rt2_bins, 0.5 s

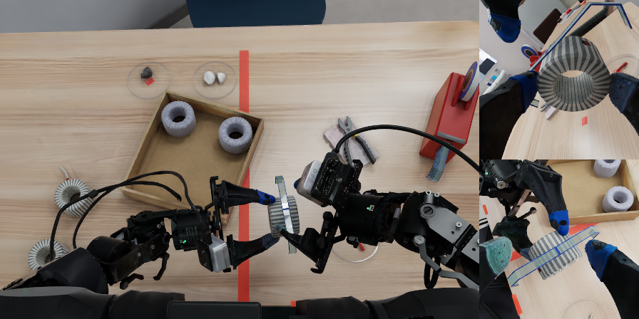R 204 -59 207, 29 75 -60, 92 -39 -5, 66. L 206 -39 140, 14 -99 1, -70 -11 -71, 62. Camera -1 -11 865, 39 3 -92, 2 -100 -3

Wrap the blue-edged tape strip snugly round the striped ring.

0 121 133 129 149 112 157 44 118 133 128 128 128 96 128
